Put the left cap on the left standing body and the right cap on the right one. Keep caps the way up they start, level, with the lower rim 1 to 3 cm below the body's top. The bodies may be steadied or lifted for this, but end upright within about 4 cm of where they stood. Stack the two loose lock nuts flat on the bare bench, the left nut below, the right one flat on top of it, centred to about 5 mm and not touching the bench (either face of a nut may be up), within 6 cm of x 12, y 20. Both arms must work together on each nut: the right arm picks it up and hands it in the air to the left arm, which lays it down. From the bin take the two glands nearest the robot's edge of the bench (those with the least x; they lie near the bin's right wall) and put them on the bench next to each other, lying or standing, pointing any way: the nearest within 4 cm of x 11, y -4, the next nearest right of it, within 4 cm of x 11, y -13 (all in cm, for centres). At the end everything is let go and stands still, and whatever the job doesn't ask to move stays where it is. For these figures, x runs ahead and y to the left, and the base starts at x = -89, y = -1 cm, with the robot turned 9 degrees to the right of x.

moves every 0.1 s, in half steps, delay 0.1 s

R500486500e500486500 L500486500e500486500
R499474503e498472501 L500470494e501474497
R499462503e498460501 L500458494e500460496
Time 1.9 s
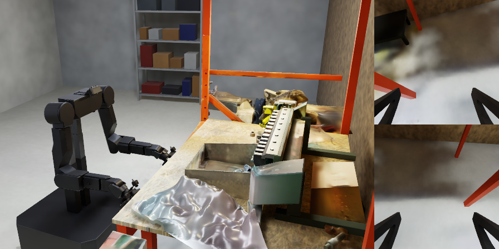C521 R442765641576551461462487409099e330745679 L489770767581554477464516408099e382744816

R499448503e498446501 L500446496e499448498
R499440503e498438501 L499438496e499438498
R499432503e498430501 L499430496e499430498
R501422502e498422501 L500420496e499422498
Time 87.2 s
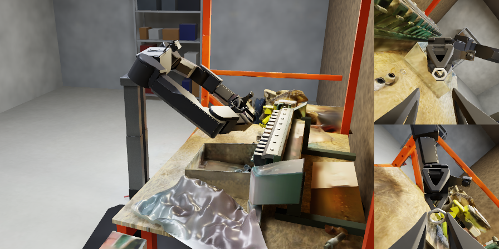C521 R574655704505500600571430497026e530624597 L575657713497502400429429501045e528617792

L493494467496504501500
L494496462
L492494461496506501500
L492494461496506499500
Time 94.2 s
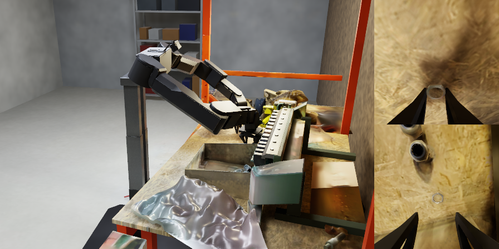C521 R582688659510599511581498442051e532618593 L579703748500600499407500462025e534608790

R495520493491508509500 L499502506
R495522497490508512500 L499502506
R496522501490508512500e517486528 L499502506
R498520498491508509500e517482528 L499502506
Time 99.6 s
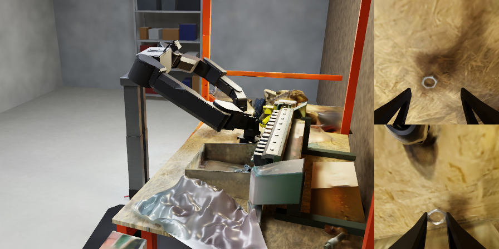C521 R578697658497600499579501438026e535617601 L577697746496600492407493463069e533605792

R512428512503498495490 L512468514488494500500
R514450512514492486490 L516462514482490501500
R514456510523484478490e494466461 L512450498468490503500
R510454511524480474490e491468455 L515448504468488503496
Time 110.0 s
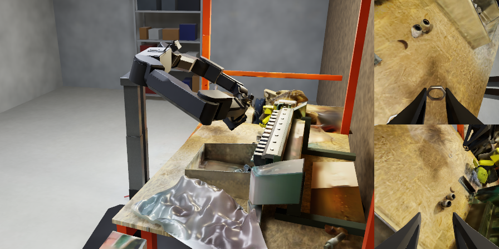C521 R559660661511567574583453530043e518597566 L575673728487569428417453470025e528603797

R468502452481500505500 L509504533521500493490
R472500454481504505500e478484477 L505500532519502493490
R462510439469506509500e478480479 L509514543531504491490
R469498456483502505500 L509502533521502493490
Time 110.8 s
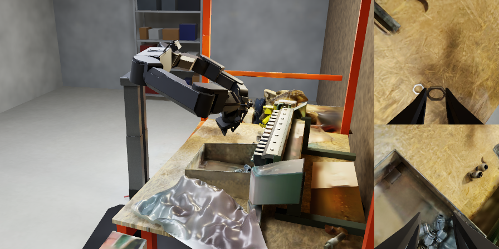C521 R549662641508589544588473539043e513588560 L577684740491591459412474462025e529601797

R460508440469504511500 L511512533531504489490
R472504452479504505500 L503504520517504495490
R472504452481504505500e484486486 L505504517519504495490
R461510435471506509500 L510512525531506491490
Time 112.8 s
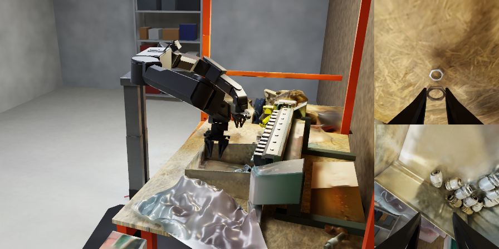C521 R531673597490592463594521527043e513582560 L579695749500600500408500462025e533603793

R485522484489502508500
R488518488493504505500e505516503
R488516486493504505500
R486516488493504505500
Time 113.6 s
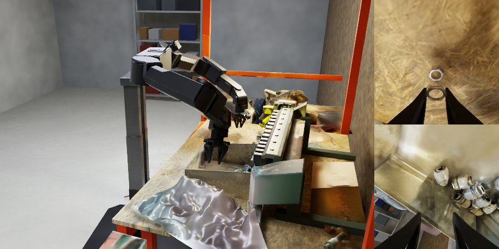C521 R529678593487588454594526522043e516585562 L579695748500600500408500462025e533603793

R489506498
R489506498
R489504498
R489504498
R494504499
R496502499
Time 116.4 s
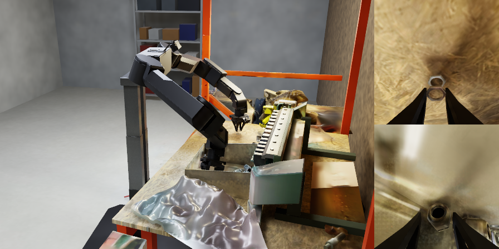C521 R525701591484587453593529522043e516604565 L579701749501600500408501462025e533606791

R506506487 L497518496
R505502491 L495514497
R503496495 L496510499
R502494498 L496508501
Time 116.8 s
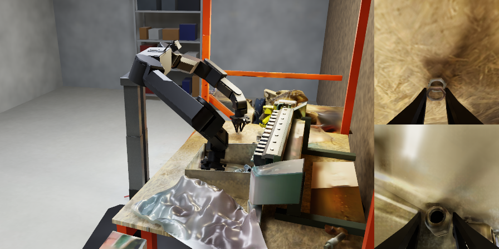C521 R526702590484587453593529522043e515604565 L579702749501600500408501462025e534607791

R502496498 L496508501
R502496498 L496508501
R504494497 L498506498
R502496498
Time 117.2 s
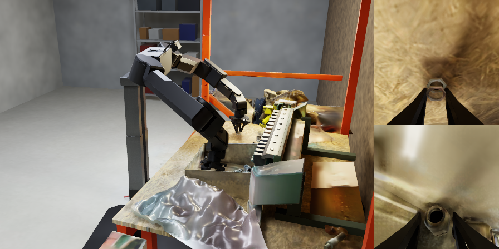C521 R526702590484587453593529522043e515604564 L579703749500600500408500462025e534607791

R499496496
R499496496
R500496498
hold
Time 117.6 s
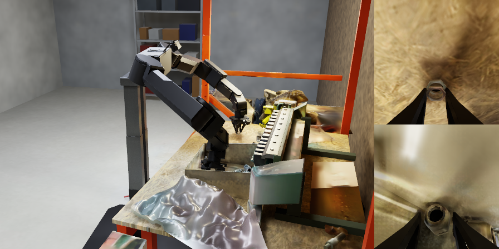C521 R526702590484587453593529521043e515604564 L579703749500600500408500462025e534607790

hold
hold
hold
R500498500500500500460 L500498500500502500540
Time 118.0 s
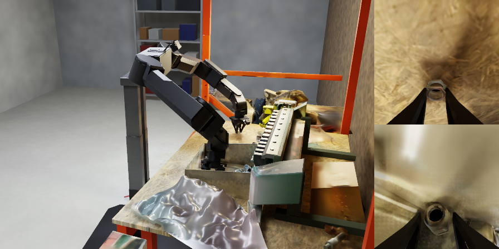C521 R526702590484587453593529521043e515604564 L579703749500600500408500462025e534607790

R500498500500500500460 L500498500500502500540
R500498500500500500469 L500498500500500500538
R500498500500502498469 L500496498500500500518
R500498500500500500469 L500496498500500500505
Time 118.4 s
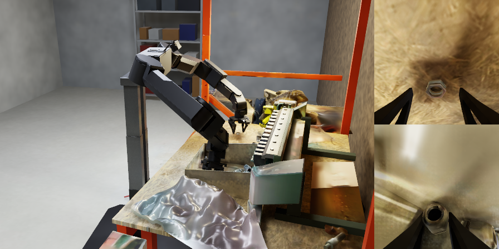C521 R526702590484587453594529521032e515604564 L579703749500600500407500462066e534607790

hold
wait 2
R508478513 L500476500
R514458526 L500458500
R522428537505502495490 L508430487
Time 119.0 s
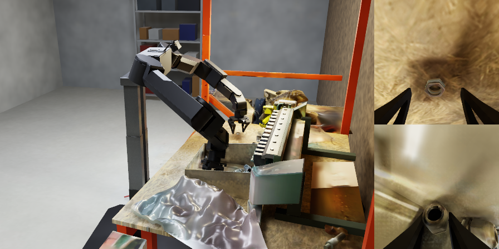C521 R526700590483586452593530520032e515603564 L577703749498600501407499463068e534607790

R525408541507504493490 L521408482
R523392541511506492490 L533392476497498492500
R517388532511508490490 L529390469497498492500
R518404536509508491490e504416499 L521426482497498494500
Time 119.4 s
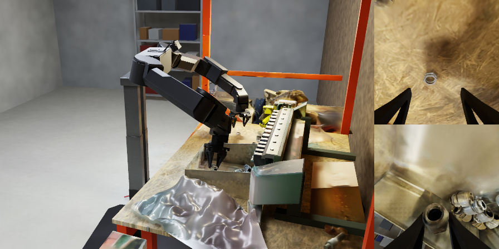C521 R530683597483589457595526516032e516593563 L578690743497600502407497463068e534603791

R518426546509506492490e519424515 L514460500497500494500
R515444540503500495490 L508484513
R515462556506500497490 L508484515
R517470568508504497490 L508484515
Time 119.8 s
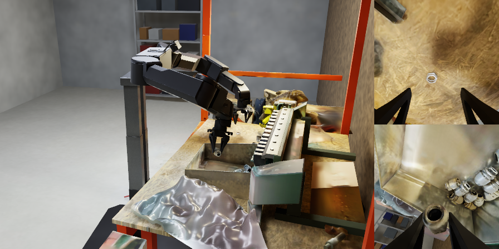C521 R533670604485592463597520509032e517581563 L580684740498600500407498464068e535601792

R525472569507502493490e542464544 L508484515
R528476570507502493490e545462553 L508486513
R525480569503502495490 L507488507
R522490573504502497490 L504490501
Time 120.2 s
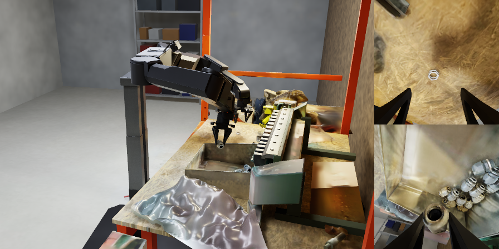C521 R538666616487594468599516505032e523577570 L580684741499600501407499463068e534600792

R514494550 L502492500
R519496552504502497490 L500496500
R522496561506508497490e533486551
R527494579508506497490e541482566
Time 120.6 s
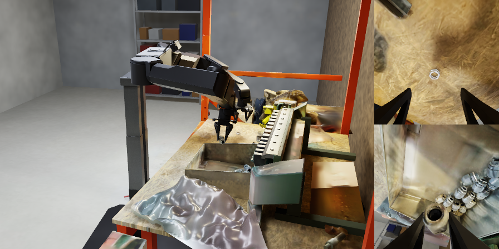C521 R541665627487595472599514502032e529577577 L580683742499600501407499463068e534600793

R523490551
R524492545501504496490
R525494557503508495490
R529494578505506495490
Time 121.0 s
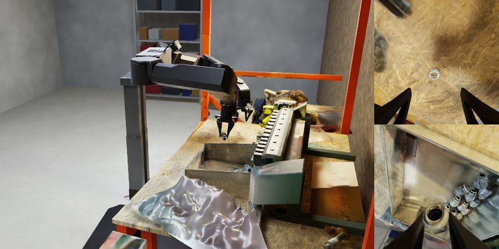C521 R545665638488596474599511498032e534576586 L580683742499600500407499463068e534600793

R518496558e525488553
R515504552504502497490e522492549
R523506555501506496490
R526506575505506495490
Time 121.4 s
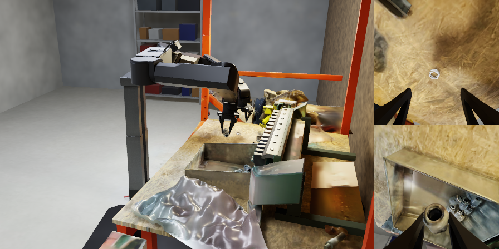C521 R548665649490597478599509495032e538576595 L580683742499600500407499463068e534600793

R515504552504504497490
R510512549504504499490
R516518560506508497490
R517522580506508497490e519518568
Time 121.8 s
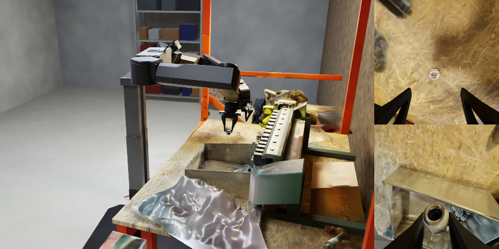C521 R552667659493598481599506490032e541578603 L580683742499600500407499463068e534600793

R507512558e515506552
R512514549504502497490
R517524554506508497490
R515532570506508497490
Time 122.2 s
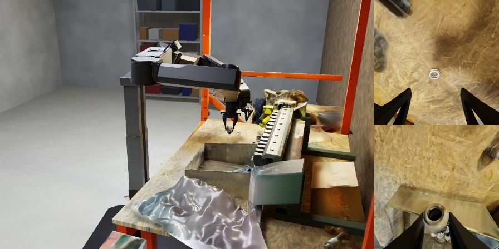C521 R555671670494599485599504486032e544581612 L580683742499600500407499463068e534600793

R505520556
R511516553504504497490
R520522560505508495490
R518532574505508495490
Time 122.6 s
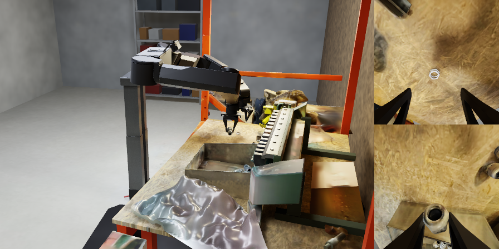C521 R557676680495599488598503482032e545587621 L580683742499600500407499463068e534600793

R509544569506504497490
R513552557504504497490e495560545
R512550539502506498490e493560532
R502550528504506501490
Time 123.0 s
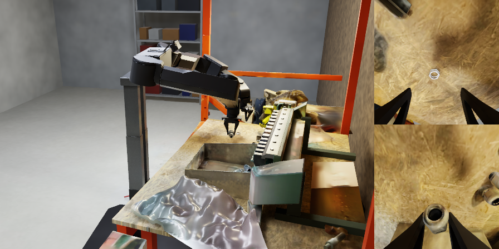C521 R560685691498600491598500479032e545596630 L580683742499600500407499463068e534600793

R503542516
R505538507
R501534504e491538509
R497528507e491538506
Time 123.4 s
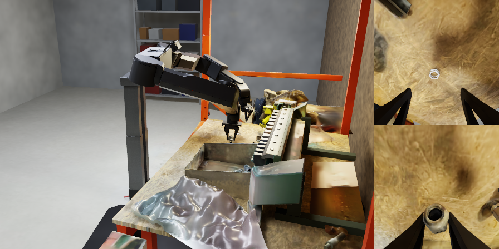C521 R561694693498600492597500478031e544604633 L580683742499600500407499463068e534600793

R492522511
R503514506
R505506505
R501508506
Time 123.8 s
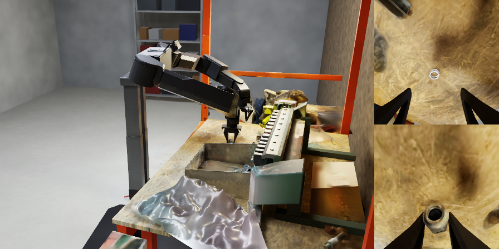C521 R560698693497600492597501477031e543609633 L580683742499600500407499463068e534600793

R497510509
R498514511
R496514511e493522507
R495508509e495518505
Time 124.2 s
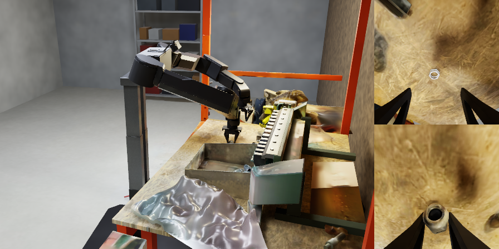C521 R561700693498600492597500477031e542610633 L580683742499600500407499463068e534600793

R492502511
R501494506
R503494506
R503494506
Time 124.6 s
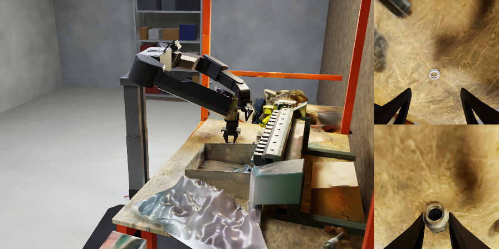C521 R560702694498600492597501478031e542613633 L580683742499600500407499463068e534600793

R503496504
R501494506
R499494506
R501496504
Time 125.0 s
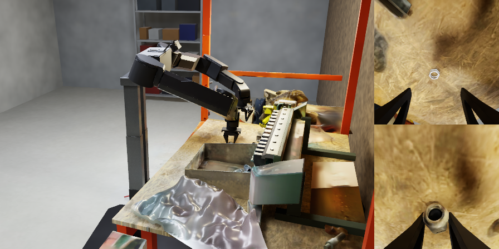C521 R560702694498600492597501477031e542613633 L580683742499600500407499463068e534600793

R500496502
R502496500
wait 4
R500498500500500500532
R500498500500500500532
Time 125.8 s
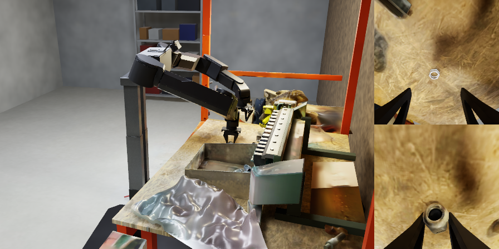C521 R560702694498600492597501478033e542613634 L580683742499600500407499463068e534600793

R500498500500500500528
R500498500500500500508
hold
hold
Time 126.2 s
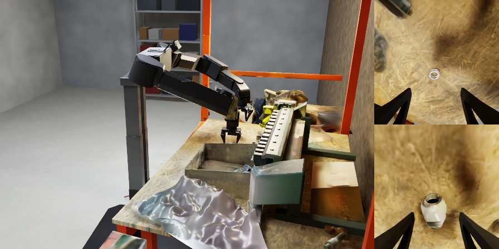C521 R560702694498600492597501478062e542612633 L580683742499600500407499463068e534600793

hold
R500468498
R500438498
R498400490502500498500
R492388473500502500500
R487390458500502500500
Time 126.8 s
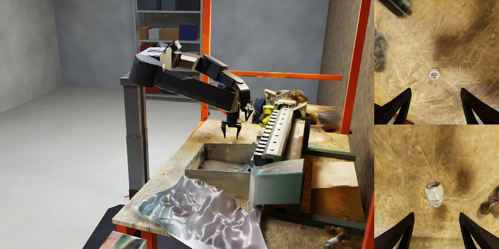C521 R560688694498600491597500476062e544605630 L580683742499600500407499463068e534600793

R484398454502502500500
R478420439502502502496
R477438421502502500500e494426422
R476464415500502502492e490428427
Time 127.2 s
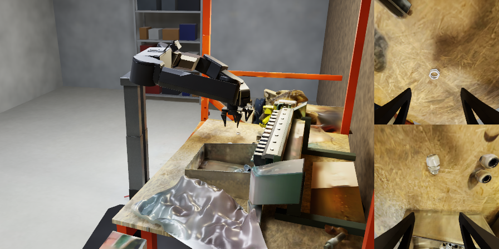C521 R558670685497600492596501472059e544593617 L580683742499600500407499463068e534600793

R481476410495500497494
R473492419
R473502444e488470461
R481498444498502502495e488460465
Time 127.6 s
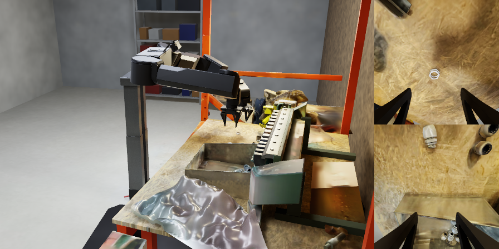C521 R556665670497600493595501469052e542584604 L580683742499600500407499463068e534600793

R483488432496500501495
R476492417498502502500
R481498432
R480498440498502500494
